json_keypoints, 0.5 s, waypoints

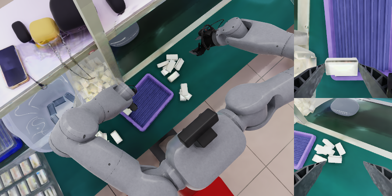R 347 -393 191, 49 22 -84, 39 -92 -1, 82. L 355 67 73, 8 -7 -99, -99 -13 -7, 68. Camera 120 124 1089, 18 -15 -97, -64 -77 0
{"right": {"points": [287.7, -419.1, 292.1, 326.6, -345.6, 191.6, 366.5, -439.5, 190.3]}, "left": {"points": [345.2, 75.6, 191.9, 311.5, 61.2, 69.5, 398.6, 72.2, 75.8]}}

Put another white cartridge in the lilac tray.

{"left": {"points": [324.1, 53.8, 193.4, 310.1, 50.1, 68.1, 385.1, 63.3, 83.4]}}
